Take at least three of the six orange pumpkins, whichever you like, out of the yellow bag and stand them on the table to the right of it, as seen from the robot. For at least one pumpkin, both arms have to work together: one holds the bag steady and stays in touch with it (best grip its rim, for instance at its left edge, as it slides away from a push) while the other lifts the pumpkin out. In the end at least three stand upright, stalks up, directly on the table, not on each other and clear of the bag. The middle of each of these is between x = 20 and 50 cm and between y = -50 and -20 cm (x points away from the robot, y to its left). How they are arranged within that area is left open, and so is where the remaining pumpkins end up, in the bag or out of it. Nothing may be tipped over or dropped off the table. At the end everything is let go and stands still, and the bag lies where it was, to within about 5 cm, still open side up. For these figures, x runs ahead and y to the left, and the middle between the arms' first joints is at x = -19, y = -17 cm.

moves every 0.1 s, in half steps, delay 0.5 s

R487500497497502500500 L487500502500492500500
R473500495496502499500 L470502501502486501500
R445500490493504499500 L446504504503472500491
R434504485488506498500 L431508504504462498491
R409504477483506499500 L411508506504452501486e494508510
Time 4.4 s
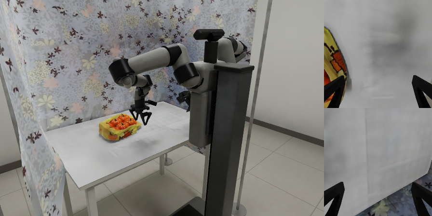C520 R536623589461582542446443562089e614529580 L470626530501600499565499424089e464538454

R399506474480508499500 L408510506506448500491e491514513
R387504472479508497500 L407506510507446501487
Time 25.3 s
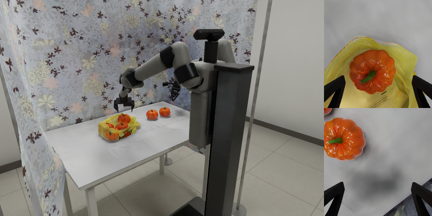C520 R522628645476597502508500600089e588540591 L437634593498595531599498513088e469556510

L494500495
L494500495
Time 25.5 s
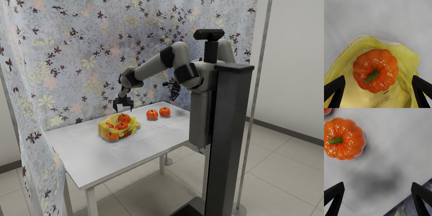C520 R522628645476597502508500600089e588540591 L435634592498595531599498513088e469555510

L493500496
L494500498
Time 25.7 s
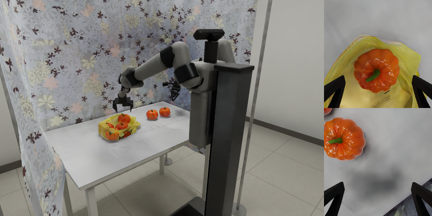C520 R522628645476597502508500600089e588540591 L435634592498595531599498513088e469555510

L497498497
L497498497
L497498497
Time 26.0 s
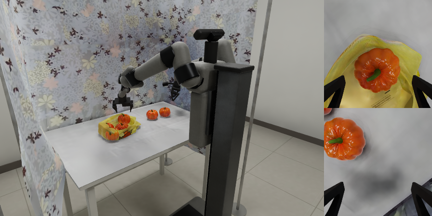C520 R522628645476597502508500600089e588540591 L434634592498595531599498513088e469555509

L495500496
L495500496
L495500496
L495500496
L495498496
L497498497
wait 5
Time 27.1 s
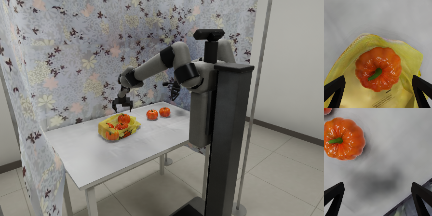C520 R522628645476597502508500600089e588540591 L434634591498595530599498513088e469555509

hold
L498516499
L498532499
L498550499
L507562501
L512554505
L510542506
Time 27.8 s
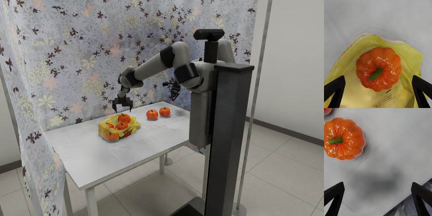C520 R522628645476597502508500600089e588540591 L434634591498595531599498513088e469555509

L506526508
L505516507
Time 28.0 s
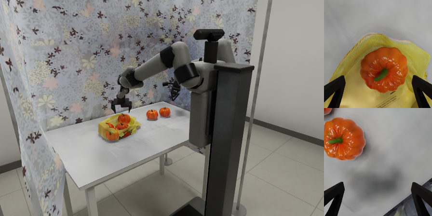C520 R522628645476597502508500600089e588540591 L432637591496595530599500514088e469556510

L505506507501500498477
L506504505501498498477
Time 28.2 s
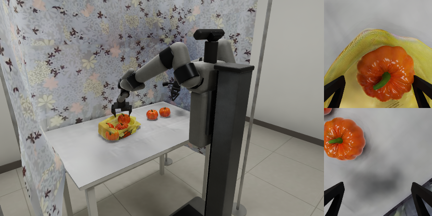C520 R522628645476597502508500600089e588540591 L432643590496595529599500513088e470559511

L505502504501498498488
L505502504501500498492
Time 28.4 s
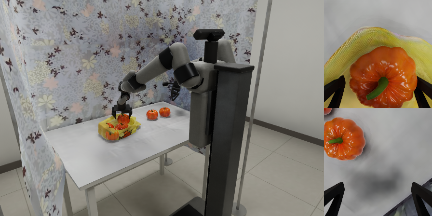C520 R522628645476597502508500600089e588540591 L432647590496595529599500513088e471560512

L505502504501500498492
L503502503501500498492
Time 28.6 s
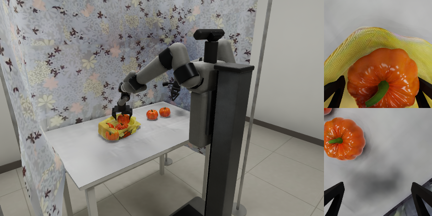C520 R522628645476597502508500600089e588540591 L432648590496595529599500513083e472561513

L503502503
L505502504
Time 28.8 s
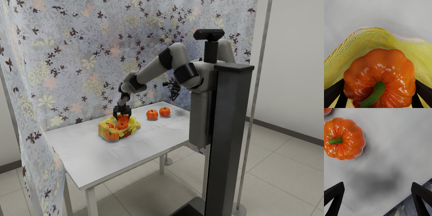C520 R522628645476597502508500600089e588540591 L433648590496595530599500514074e472561513

L505502504
L505502504
L505502504
L505502504
L505502504
L503502503
hold
L504486501
L507472501500498500476
L517444501500500500490
L518424494
L551424499500510503490
L581436501499518504490
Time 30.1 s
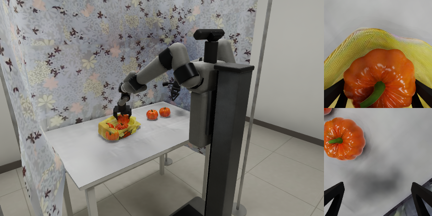C520 R522628645476597502508500600089e588540591 L433648591497595530599499513074e471561513

L608474500497522500490
L616502499497524500490
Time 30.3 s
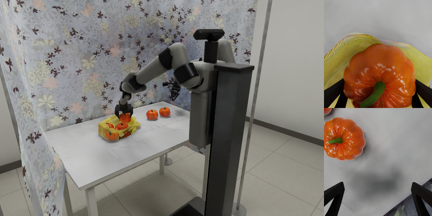C520 R522628645476597502508500600089e588540591 L436645592499595531599497513074e470560511

L619516499497526500490
L622520499497526500490
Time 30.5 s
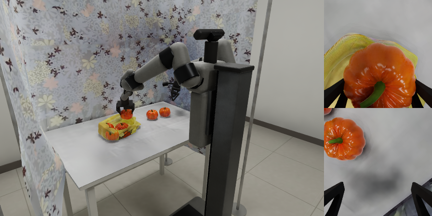C520 R522628645476597502508500600089e588540591 L440637592499595532599498512074e468558508

L622514504497526500490
L633512508498528499490
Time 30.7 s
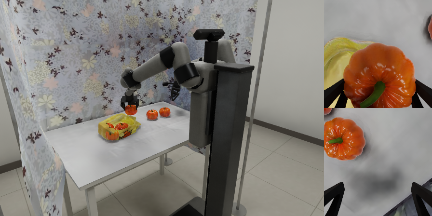C520 R522628645476597502508500600089e588540591 L450631593500595532600499504074e466557505

L621520509498526499490e522540524
L607530504498522499490e525544524
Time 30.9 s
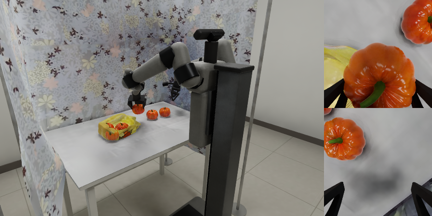C520 R522628645476597502508500600089e588540591 L462631594503595532600499495074e466558504

L566548503499512502490
L536556501500506503490
